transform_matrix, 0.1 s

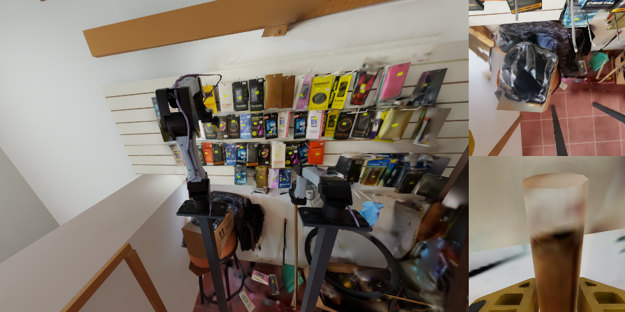R 542 -290 -21, 91 -25 -34, -24 -97 9, 22. L 279 288 555, 45 -3 -89, -3 -100 1, 94. Camera -416 12 672, 91 18 -36, 16 -98 -7
right matrix: 0.351 -0.238 0.906 0.542 -0.001 -0.967 -0.254 -0.290 0.936 0.089 -0.340 -0.021; gripper: 0.022
left matrix: 0.892 -0.033 0.450 0.279 -0.023 -0.999 -0.027 0.288 0.451 0.014 -0.893 0.555; gripper: 0.094

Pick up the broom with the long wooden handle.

right matrix: 0.377 -0.236 0.896 0.533 -0.007 -0.968 -0.252 -0.290 0.926 0.089 -0.366 -0.024; gripper: 0.017
